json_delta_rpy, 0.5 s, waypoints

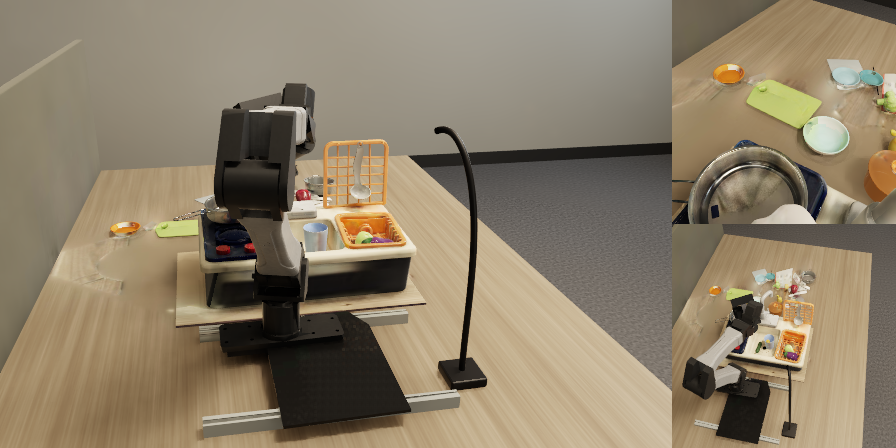R 266 5 190, 78 40 -48, 49 -87 8, 48. Camera -903 115 597, 90 -20 -38, -22 -98 1

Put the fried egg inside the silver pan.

{"arm": {"position": {"x": 38.6, "y": 53.5, "z": -30.3}, "rotation": {"roll": -0.1, "pitch": 13.6, "yaw": 0.1}, "grip": 0.57}}
